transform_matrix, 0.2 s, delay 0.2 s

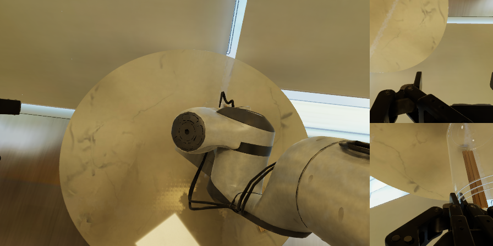R 476 -125 179, 49 -30 -82, 54 84 1, 5. L 349 366 399, 46 0 -89, 0 100 0, 88. Camera 70 -48 969, 45 6 -89, 13 -99 0
right matrix: -0.690 0.536 0.487 0.476 0.446 0.844 -0.297 -0.125 -0.570 0.013 -0.821 0.179; gripper: 0.005
left matrix: -0.886 -0.002 0.464 0.349 -0.004 1.000 -0.003 0.366 -0.464 -0.004 -0.886 0.399; gripper: 0.088

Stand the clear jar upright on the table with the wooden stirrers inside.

right matrix: -0.691 0.507 0.516 0.472 0.415 0.862 -0.292 -0.123 -0.592 0.012 -0.806 0.152; gripper: 0.000
